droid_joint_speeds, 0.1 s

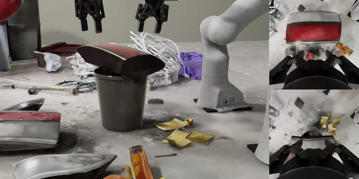R joints -6 -55 18 -157 22 115 103, 319 -147 347, 20 12 -97, -51 86 0, 85. L joints -20 11 -6 -94 -4 101 82, 533 -32 363, -9 -5 -99, -45 89 0, 85. Camera 569 1007 447, -16 -95 -27, -99 17 0

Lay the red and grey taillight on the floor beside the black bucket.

[0.02, 0.12, 0.10, -0.18, 0.11, 0.31, -0.02, 0.00, -0.01, 0.01, -0.01, -0.24, 0.01, 0.24, -0.01, 0.00]
